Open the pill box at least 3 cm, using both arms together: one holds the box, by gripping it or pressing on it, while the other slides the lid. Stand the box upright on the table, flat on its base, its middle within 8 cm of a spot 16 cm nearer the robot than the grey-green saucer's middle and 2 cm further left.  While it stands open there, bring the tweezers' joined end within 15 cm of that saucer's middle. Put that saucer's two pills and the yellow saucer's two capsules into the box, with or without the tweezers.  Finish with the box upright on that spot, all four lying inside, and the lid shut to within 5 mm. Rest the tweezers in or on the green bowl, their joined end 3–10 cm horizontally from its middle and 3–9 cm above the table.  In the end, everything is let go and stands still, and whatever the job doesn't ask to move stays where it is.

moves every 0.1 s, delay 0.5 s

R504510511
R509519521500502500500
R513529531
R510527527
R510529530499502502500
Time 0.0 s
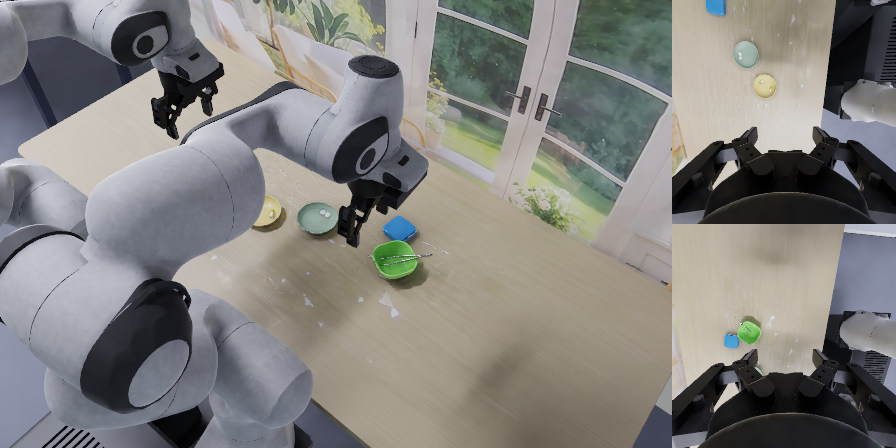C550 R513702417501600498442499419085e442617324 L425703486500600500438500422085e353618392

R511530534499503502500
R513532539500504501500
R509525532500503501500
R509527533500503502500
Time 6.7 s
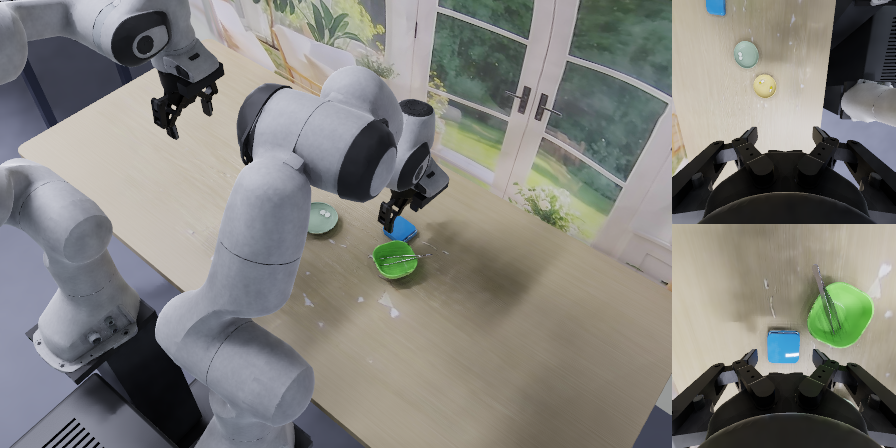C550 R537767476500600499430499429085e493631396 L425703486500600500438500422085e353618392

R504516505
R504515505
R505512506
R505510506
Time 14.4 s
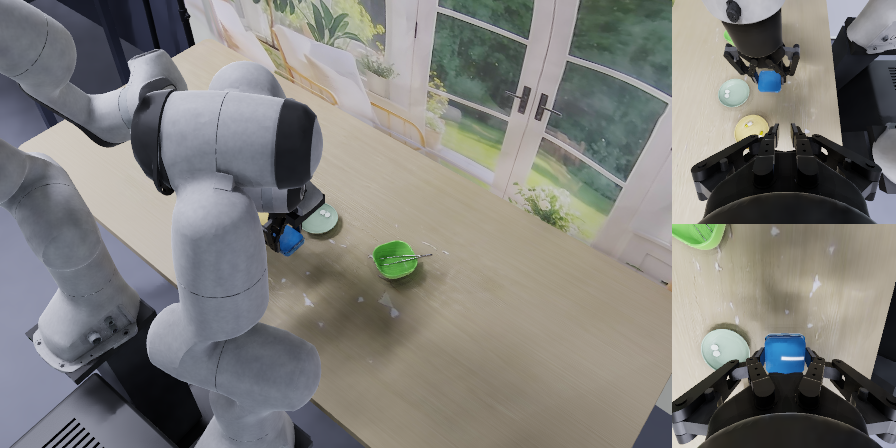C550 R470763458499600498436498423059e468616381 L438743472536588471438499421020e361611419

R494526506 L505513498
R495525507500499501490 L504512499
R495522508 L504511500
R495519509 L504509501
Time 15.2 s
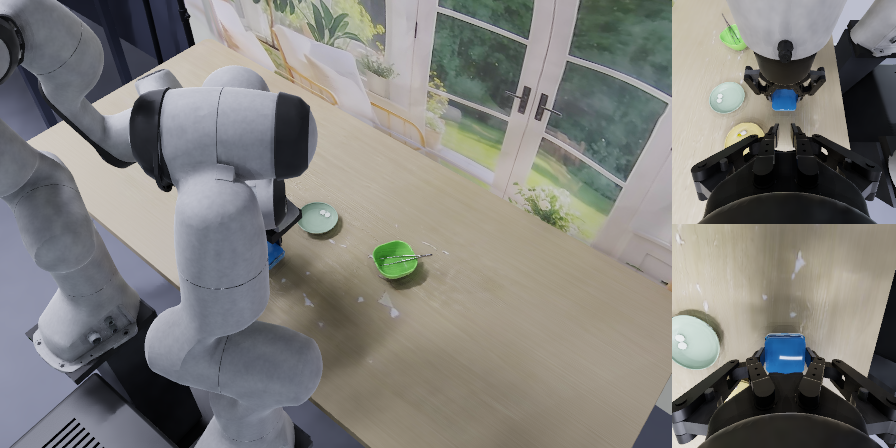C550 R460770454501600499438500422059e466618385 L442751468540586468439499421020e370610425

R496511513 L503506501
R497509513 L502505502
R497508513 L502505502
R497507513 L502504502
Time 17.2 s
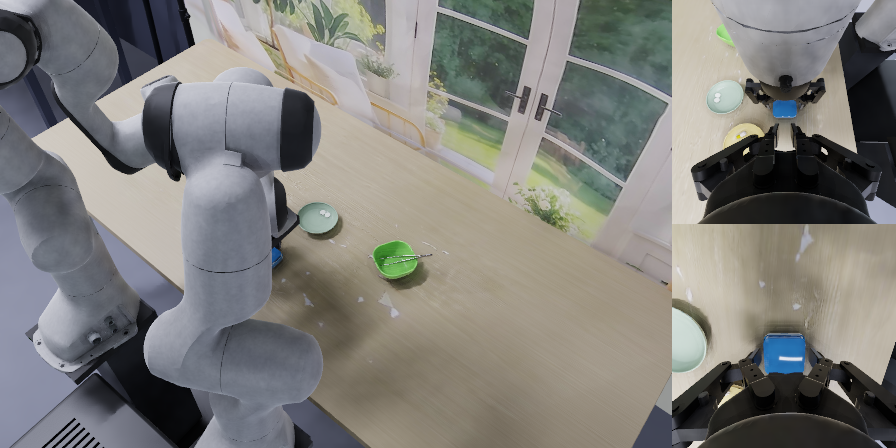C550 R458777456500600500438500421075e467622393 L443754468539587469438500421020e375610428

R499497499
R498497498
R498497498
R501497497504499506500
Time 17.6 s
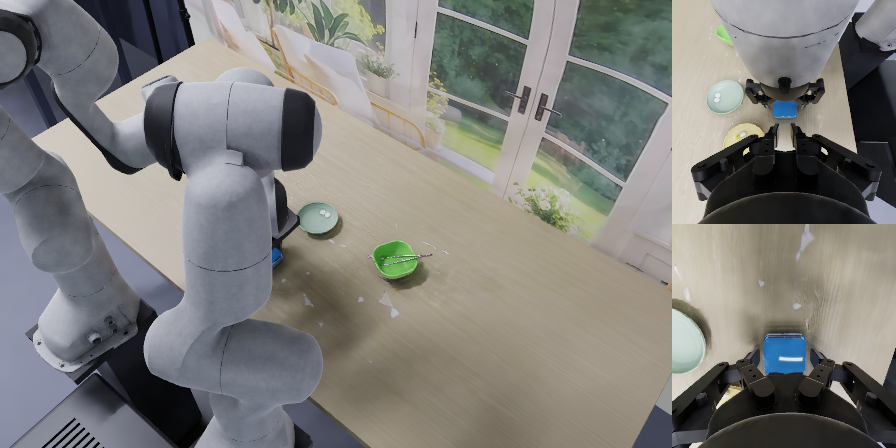C550 R458778457500600500438500422078e467622394 L443754468539587469438500421020e375610428

R503496496509500511500
R507497494512500515500 L508503493
R511499490514500517500 L516506487
R510501490515500518500 L523510482
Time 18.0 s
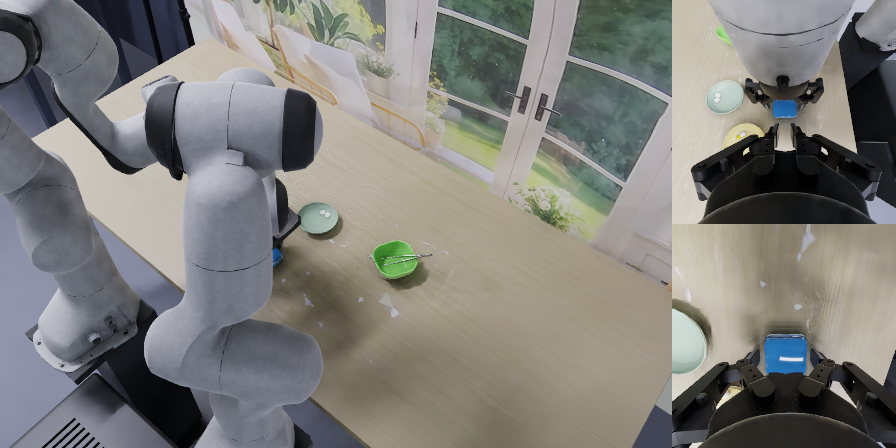C550 R458777457499600500438500422078e468622394 L443754468539587469438500421020e375610428

R506503491515500520500e593526485 L525515479
R499504495511500516500e574525491 L518515485500502503500
R494504498511500517500 L516517488500502503500
R490503501511500516500 L515517492
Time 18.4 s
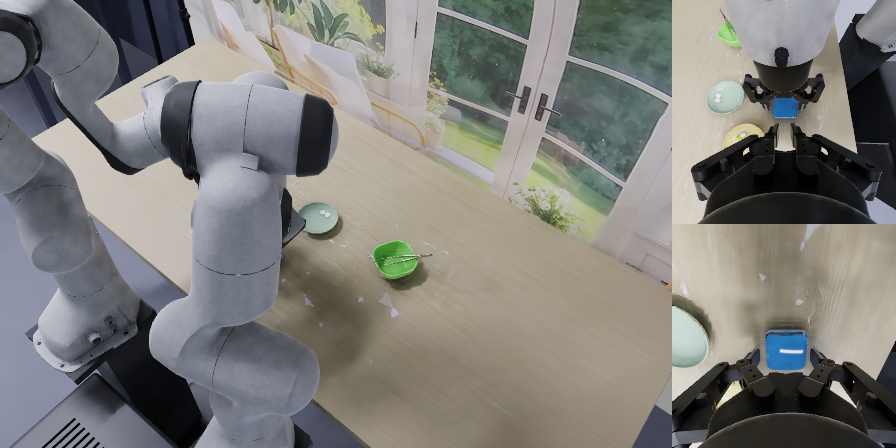C550 R458776458488599509438500421078e475622392 L444754468540586469439500421020e375610428

R487502501511499516500 L515517493
R487503500508499513500 L511514495
R487503500505499510500 L510514496501502502500
R487502501503499507500 L509513497
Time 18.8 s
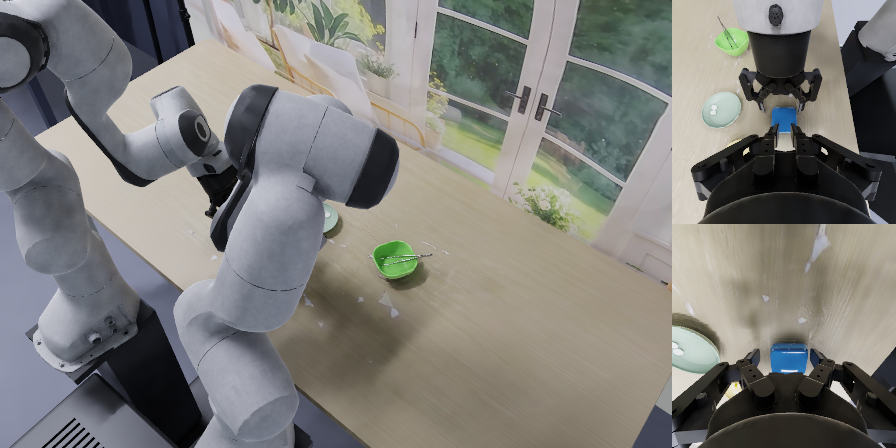C550 R464775455475594522438501422078e494625386 L451756461541586469439501421020e379610428

R487501501502499504500 L509513497
R489500501501499503500 L509513496
R490501500 L508513496
R492501500 L508513496
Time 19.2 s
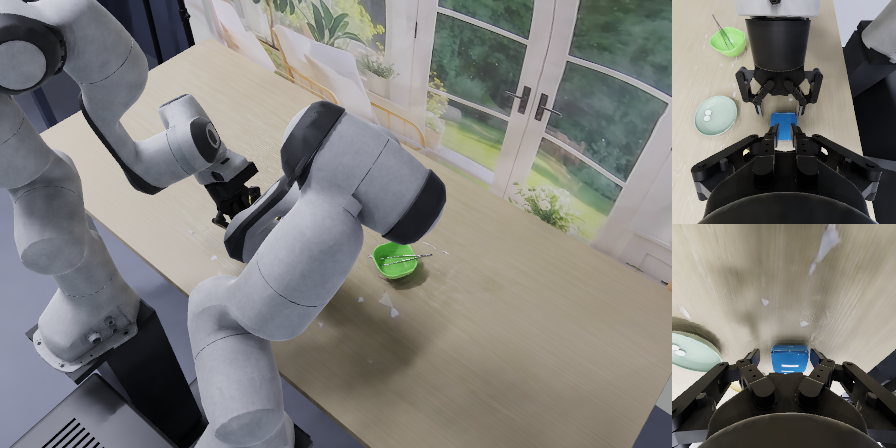C550 R464775454465589530438501422078e509631382 L454759459541586469439500421020e385611430

R495502499 L508512497
R497501500 L506510499
R500501500 L505508500
R502501500 L504506501
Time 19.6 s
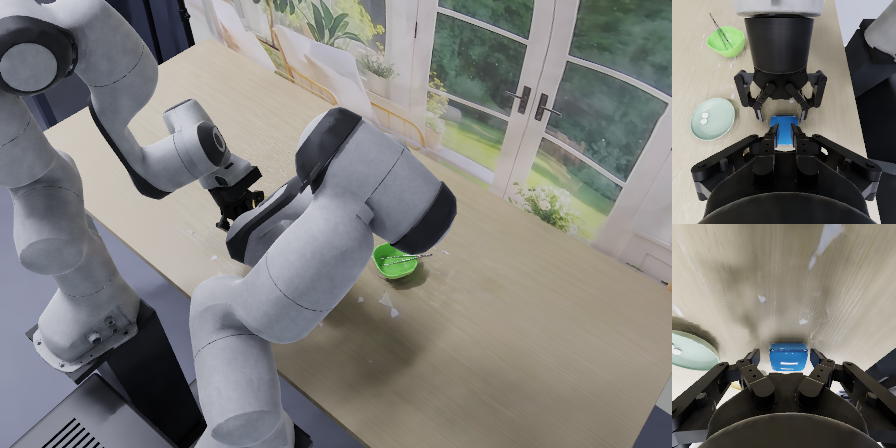C550 R462775455462587531438501421078e512634381 L456761457541586469439500421020e388611430

R503501500 L503505500
R503501500 L503505500
R502501500 L502505500
L501504500
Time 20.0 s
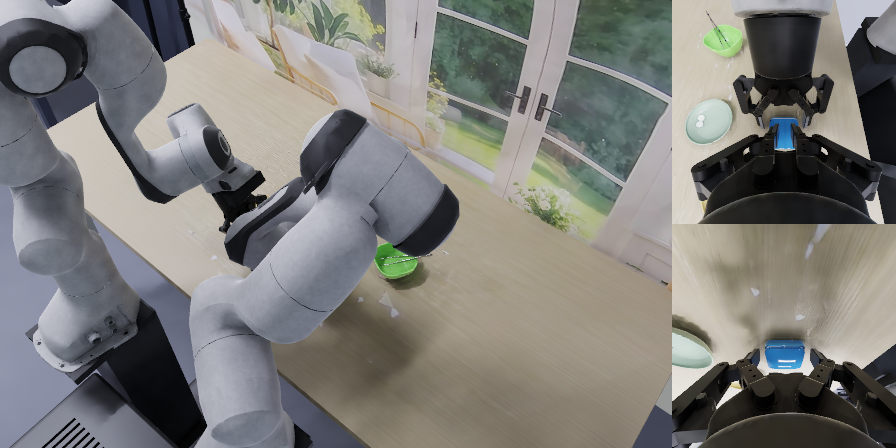C550 R460775455460586531439500421078e513635382 L457762456541586469439500421020e392612431

L501502500
hold
hold
hold
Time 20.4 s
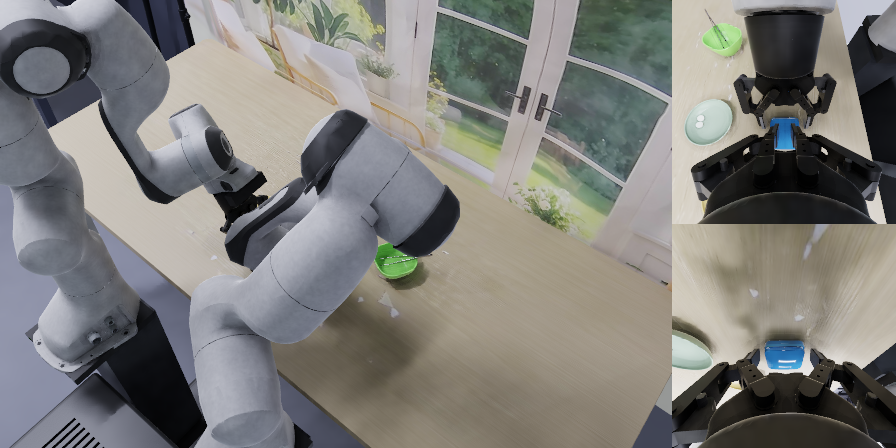C550 R460775455460586531438500422078e514635382 L458763457540586469438500421020e393612431

hold
hold
R500500500500499500460 L500505499
R500500500500499500460 L500509499
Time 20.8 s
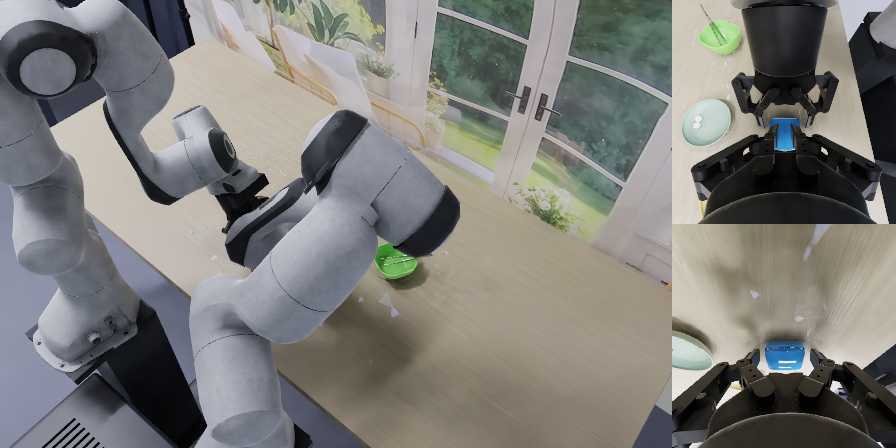C550 R461775454460586531438500422078e514635382 L458764457539587469438500422020e394613431

R500500500500500500460 L501513499
R500500499500500500460 L501512499
R500501499499500500460 L502512499
R500501499499500500460 L502511500
R500501499499500500460 L502511500
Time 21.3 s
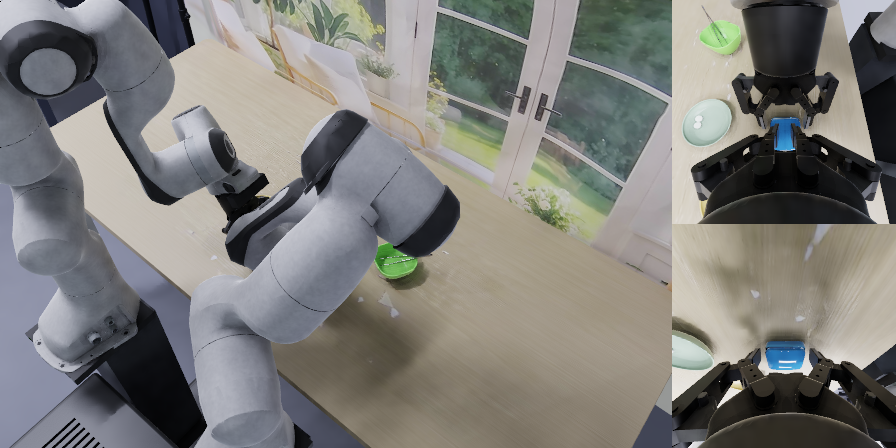C550 R461775455460586531438500421070e514635382 L458764457540586469438500421020e395613431

L502512500
L502512499
L502509499
L502506499
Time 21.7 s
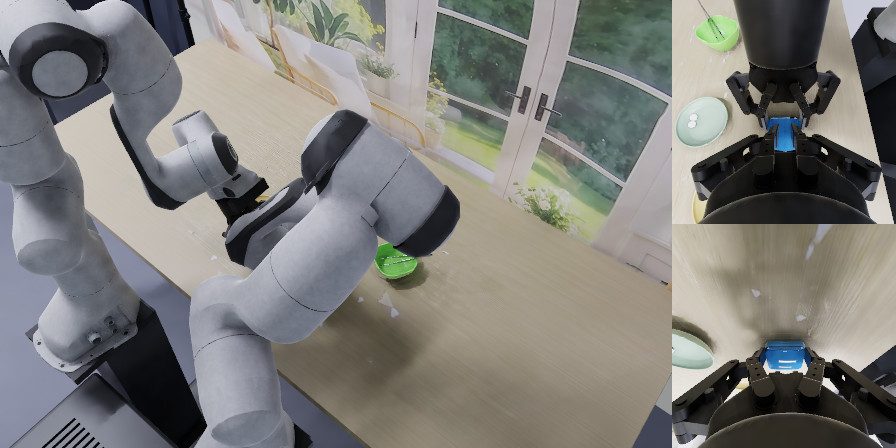C550 R461775455460586531438500421059e514635382 L458767456540587469438500421020e398614432

L502504499
L502504500
L502504500
L502504500
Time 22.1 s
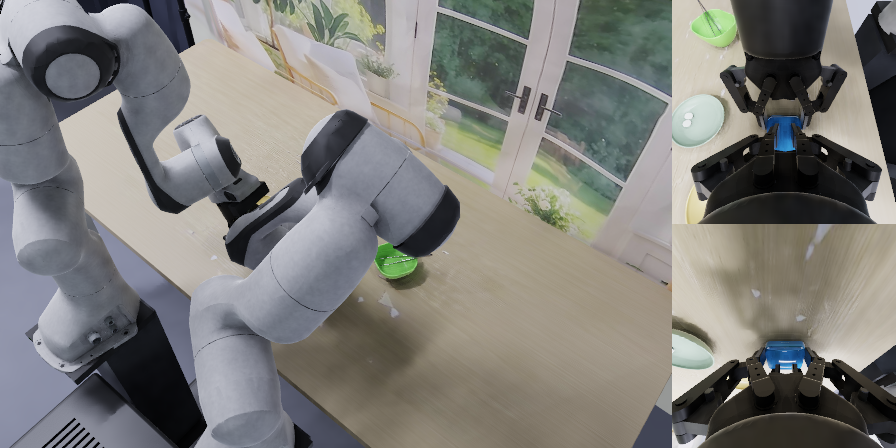C550 R461775455460586531438500421059e514635382 L458770456539587470438500421020e402615433

L502504500
L502504500
L494503505
L487503511
L481503516
L477503519
L475503520
L479503516
R500501498 L481503514
R500501498 L483503513
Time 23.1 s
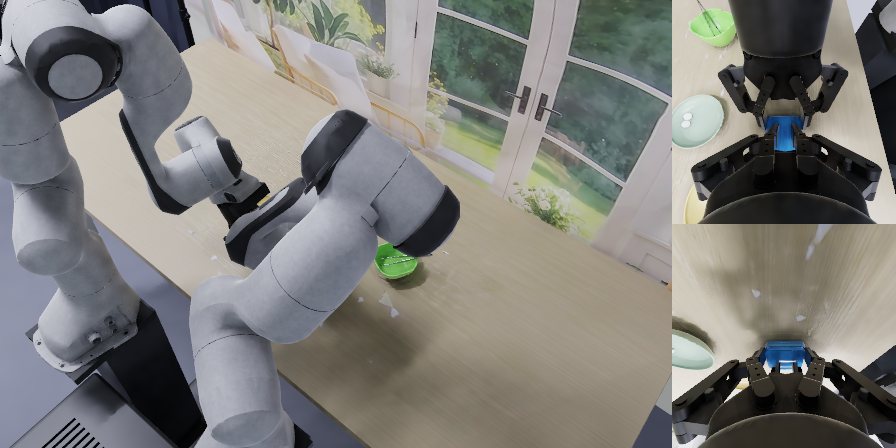C550 R461775455460586531438500422059e514635382 L458770456540587470438501421020e402615433

R500500498 L483503513
R500500498 L483503513
R500500498 L482503513
R500500498 L482503513
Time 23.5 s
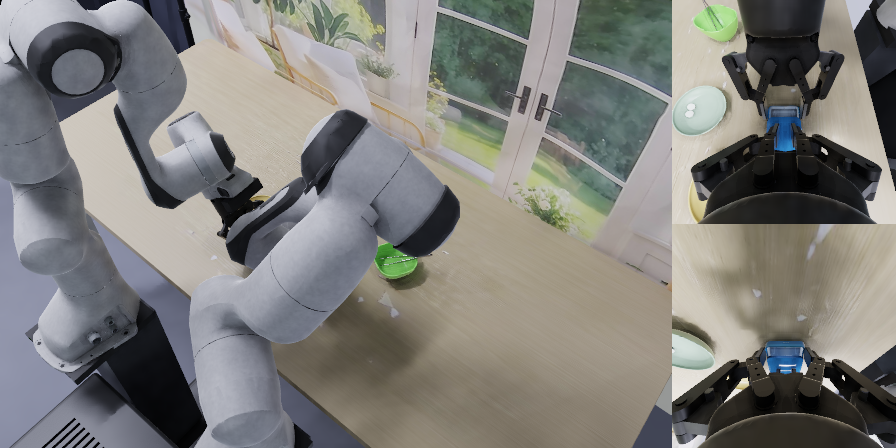C550 R461775455460586531438500422059e514635382 L454770460540586469438501421020e401615435

R500500498 L485503511
R500500498 L486503510
R500501497 L487503510
R500501497 L487503510
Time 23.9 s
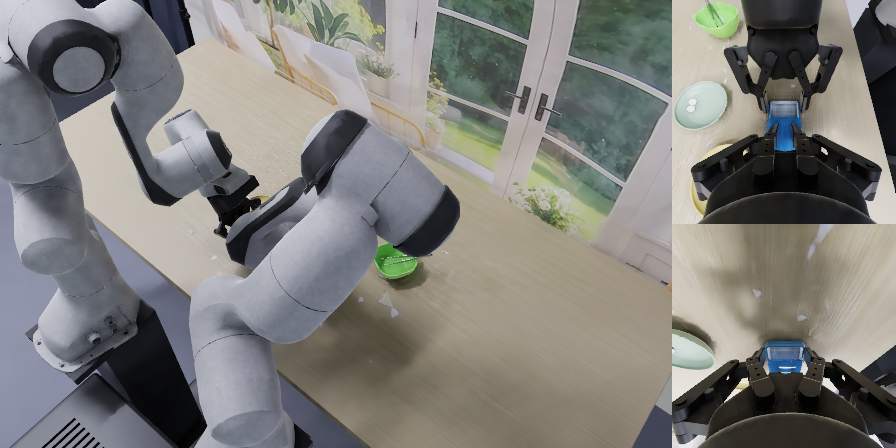C550 R461775455460586531438500422059e514635382 L452770461540586469438501421020e400615435

R500501497 L487503510
R500501497 L487503510
R500501497 L487503509
R500501497 L487503509
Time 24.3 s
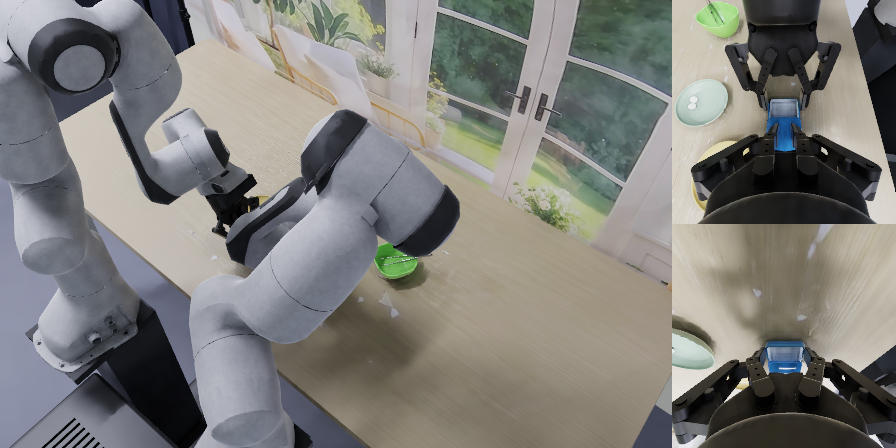C550 R461775455460586531438500422059e514635382 L451770462540586469438501422020e399615436

R500500497 L487493510505506502500
R500500497 L487482511509513503500
R500501497 L490476517513518503500
R500501497 L497470518514519502500
R500501497500500500520 L503473521514519501500
R500501497500500500520 L505480524514519501500
R500501497500500500520 L506488527514519501500
R500499500501500499514 L507494529514519502500
R503483500501500499505 L506497528513518502500
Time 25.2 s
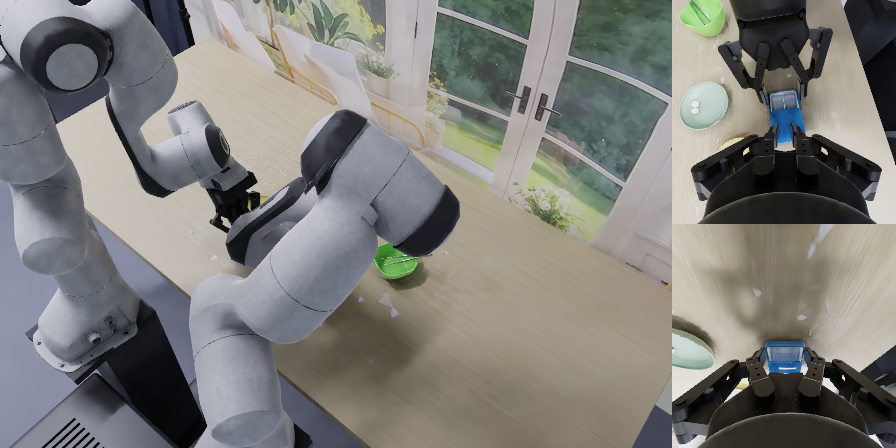C550 R461775455460586531438500422059e514635382 L450768466532590472427505432020e397614435

R506468498 L505500526512517503500
R510455496 L504502524511516503500
R512461493 L502503517508512503500
R521464490500497494500 L502505517507511502500
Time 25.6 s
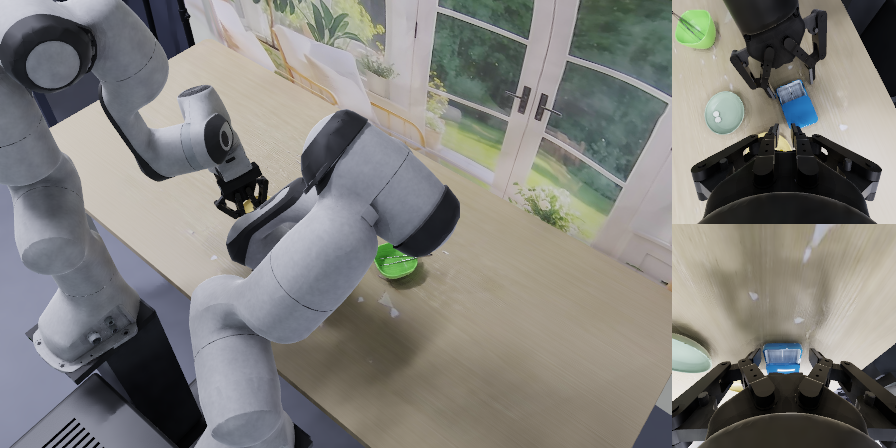C550 R461776454460587530438498421077e514635381 L452763474527594480414514450020e393613433

R525465489498494492500 L502506518508512502500
R529461491498493491500 L503507521510514503500
R525470494499495492500 L502506516507511503500
R534480496499495492500 L501510513507511503500
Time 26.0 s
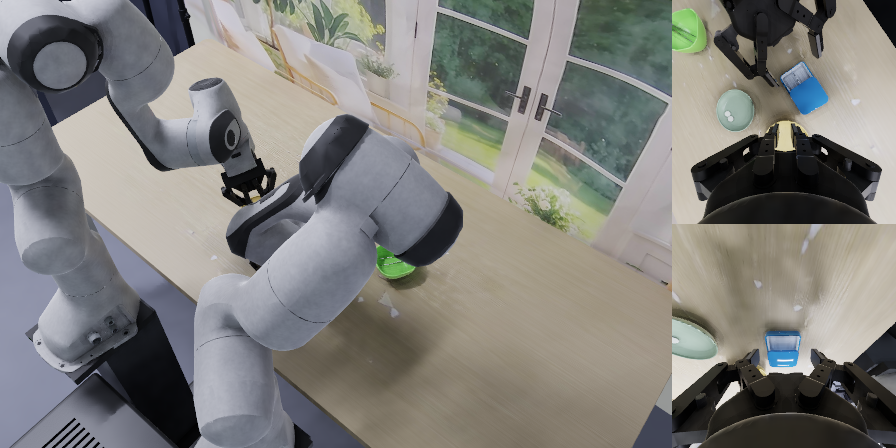C550 R461768455459586530439498421079e513632374 L455762482523596488407518467020e395613434

R540488498498494491500 L500515511508512503500
R548489501499492491500 L500519510510513503500
R541490505500493492500e500499484 L499516508507510502500
R544490506500492492500 L499512505504506501500
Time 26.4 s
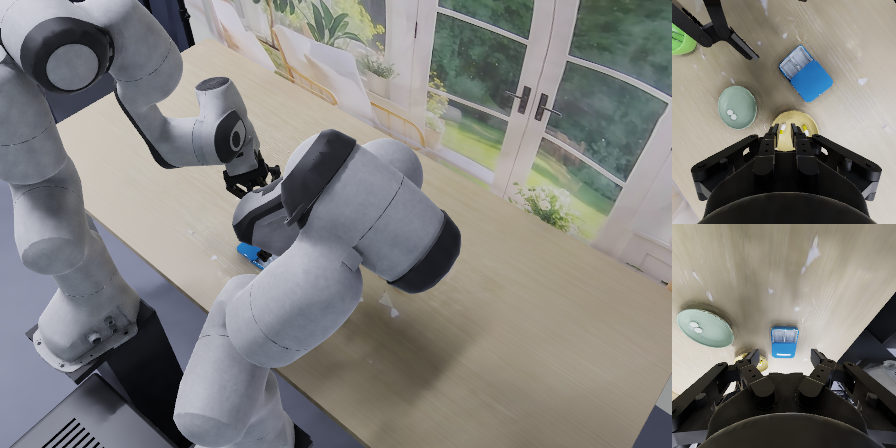C550 R466758452461588526443499418079e509625360 L457763486521597493404519480020e398614435

R546491506500491492500 L498506505502503501500
R551491506500490491500 L497502506
R544492506501492492500 L497499506
R547493505500492492460 L497499505
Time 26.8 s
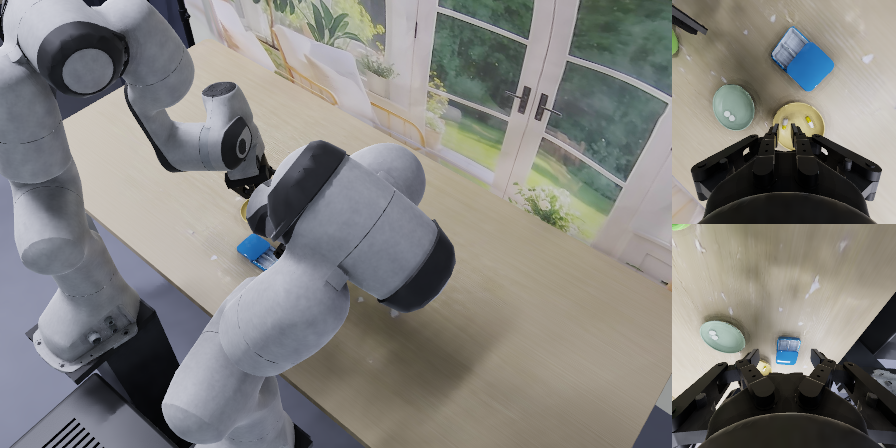C550 R476755450466592521447499415079e507622353 L458766489519598499402519493020e403616436

R549494503499491491460 L497499504
R555494503499490490460 L498499502
R546494504500492492460
R548494505500492492468
